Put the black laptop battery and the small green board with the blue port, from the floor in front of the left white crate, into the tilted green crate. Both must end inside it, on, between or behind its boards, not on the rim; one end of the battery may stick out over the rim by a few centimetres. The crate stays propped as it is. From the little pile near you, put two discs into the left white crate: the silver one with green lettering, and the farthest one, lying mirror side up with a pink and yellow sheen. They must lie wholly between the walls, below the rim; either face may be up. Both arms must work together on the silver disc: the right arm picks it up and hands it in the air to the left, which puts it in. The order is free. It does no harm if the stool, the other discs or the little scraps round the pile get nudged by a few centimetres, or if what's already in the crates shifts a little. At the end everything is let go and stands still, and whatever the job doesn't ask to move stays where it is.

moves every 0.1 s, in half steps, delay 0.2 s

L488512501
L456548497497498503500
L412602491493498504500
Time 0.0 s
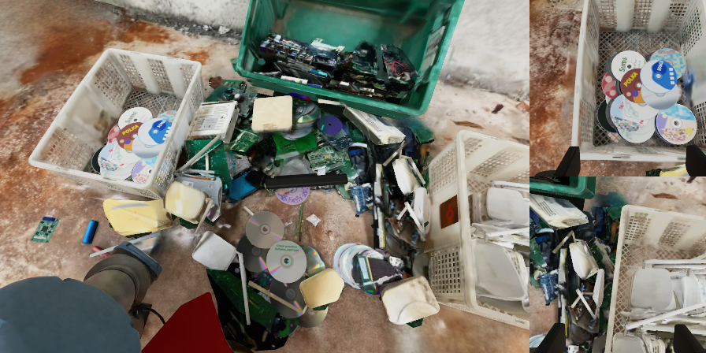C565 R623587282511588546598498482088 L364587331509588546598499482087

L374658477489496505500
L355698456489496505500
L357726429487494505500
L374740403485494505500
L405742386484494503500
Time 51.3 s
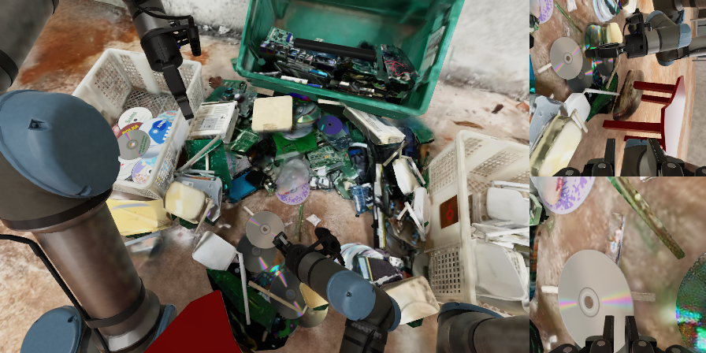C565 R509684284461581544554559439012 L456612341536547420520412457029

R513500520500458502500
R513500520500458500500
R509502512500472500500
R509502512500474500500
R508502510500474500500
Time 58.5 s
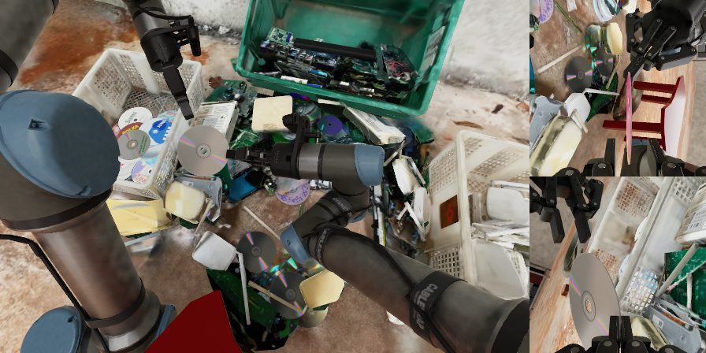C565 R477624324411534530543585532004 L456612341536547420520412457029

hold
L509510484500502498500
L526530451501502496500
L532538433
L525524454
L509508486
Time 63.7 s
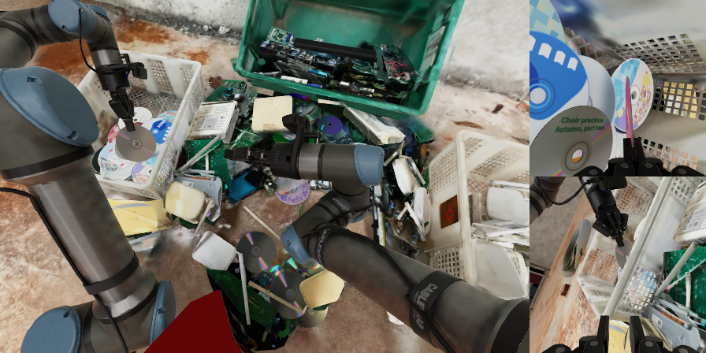C565 R477625324411534530543585531020 L395656364518567428517426435002

L500502500498500500528
L500502500498500500528
L500500500500500500527
L500500500500500500515
L499510504
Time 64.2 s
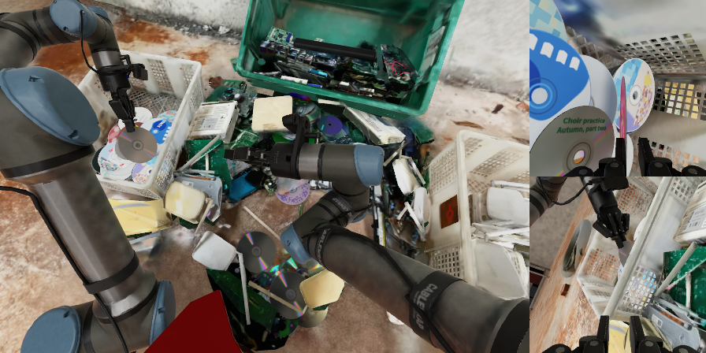C565 R477625324411534530543585531020 L395657364518567428517426435020

L496518511
L495530515
L497524513
L497522513
L496524517
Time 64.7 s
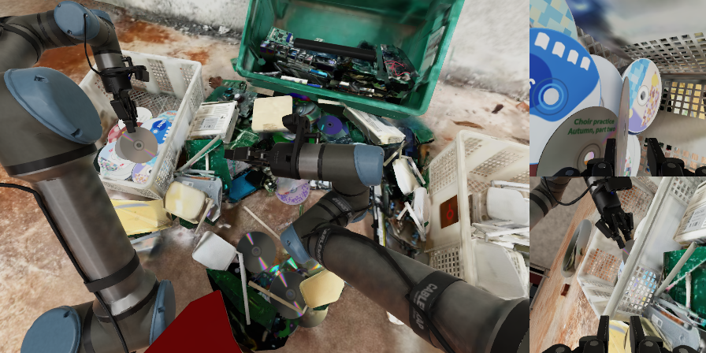C565 R477625324411534530543585531020 L394661366518567428517426435029

L494528520
L496524517
L496510517
L495500522
L495494522
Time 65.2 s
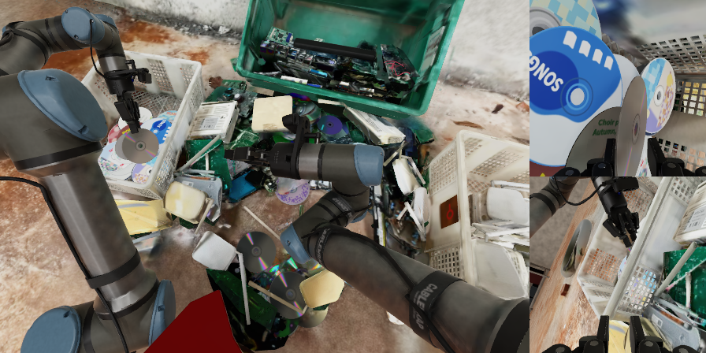C565 R477625324411534530543585531020 L393665369518567428517426435029

L497496521
L496496517
L496498517
L497498515
L498500511
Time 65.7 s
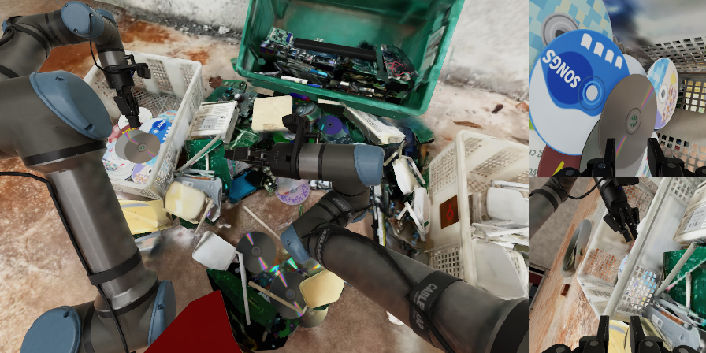C565 R477625324411534530543585531020 L392664374518567428517426435029

L499488506
L501478504
L499468506
L499470506
L499480504
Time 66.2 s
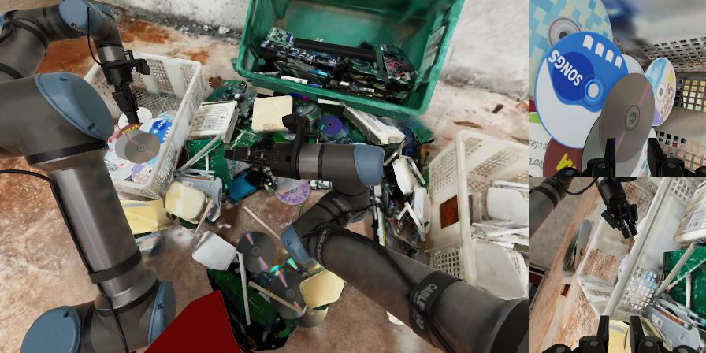C565 R477625324411534530543585531020 L392662376518567428517426435029

L500494502
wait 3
L495478505506500501500
L479420515524500505500
L460346523545500508500
L447294520556500514500
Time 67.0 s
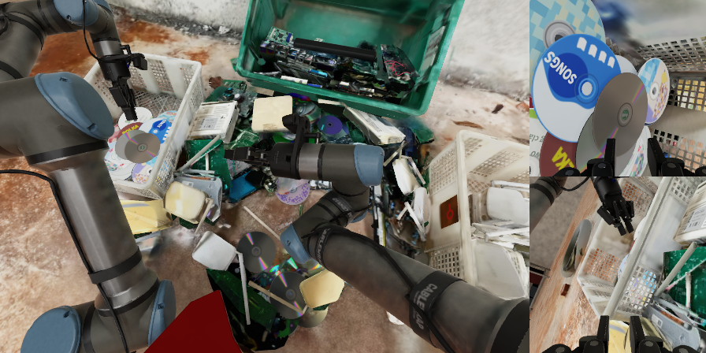C565 R477625324411534530543585531020 L391657377518568429517427434029

L451296509554500515500
L467350499539500512500
L483424498520500506500
L496478499
hold
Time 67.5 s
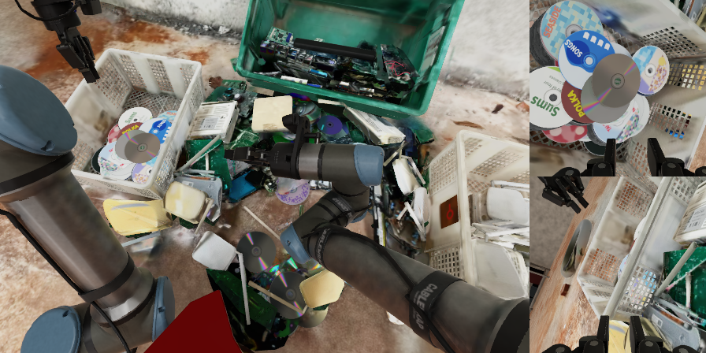C565 R477625324411534530543585531020 L382620380511590458523456413029

hold
hold
hold
hold
hold
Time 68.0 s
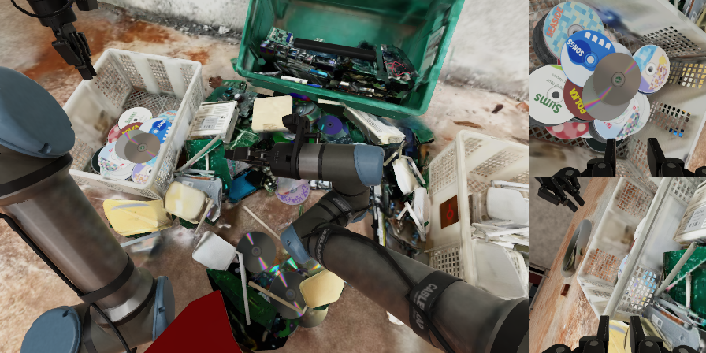C565 R477625324411534530543585531020 L382618380511591459523458412029

hold
hold
hold
hold
hold
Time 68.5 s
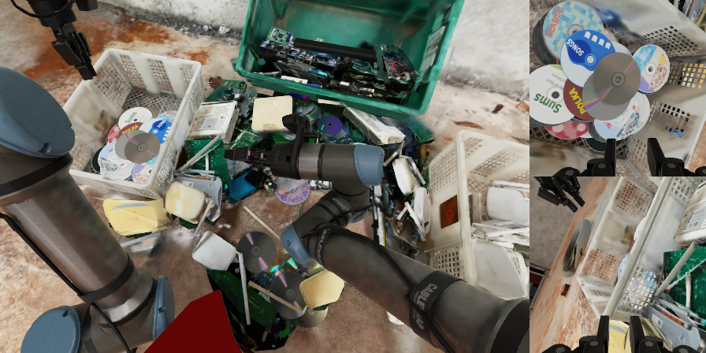C565 R477625324411534530543585531020 L382618380511591459523457412029

hold
hold
